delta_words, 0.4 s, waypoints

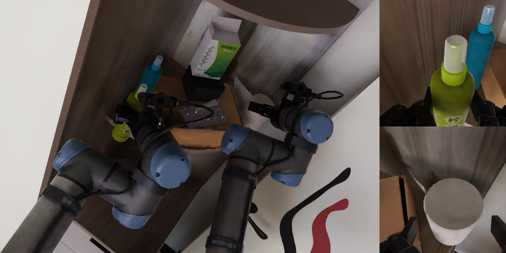R 588 816 794, 5 70 71, 100 -1 -5, 88. L 180 791 661, -15 51 84, 98 0 18, 45. Camera 1415, 31 74 60, 92 -38 0

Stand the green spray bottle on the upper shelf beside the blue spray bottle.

R left 5 down 3 near 13 tipaway 2 ccw 6 tipright 3 close 1 L right 7 down 3 away 25 ccw 2 close 39
